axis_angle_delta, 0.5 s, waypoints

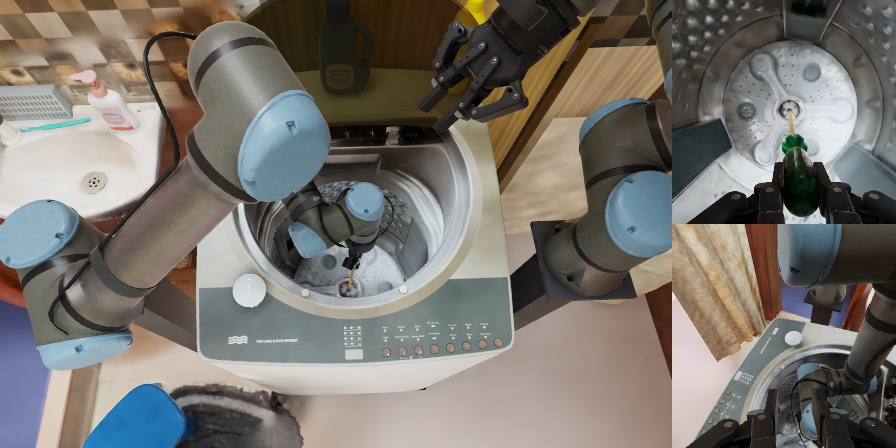R 77 -122 362, -30 64 -71, 91 42 0, 32. L 116 -38 -264, 1 5 -100, 88 -47 -1, 27. Camera -274 5 824, 40 1 -92, -3 -100 -2

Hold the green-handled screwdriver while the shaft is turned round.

right position: 0.0 0.0 0.0; rotation: -0.45 0.04 -0.89 0.1; gripper: 3.2
left position: -0.1 0.1 -0.3; rotation: 0.00 0.04 -1.00 16.7; gripper: 0.0
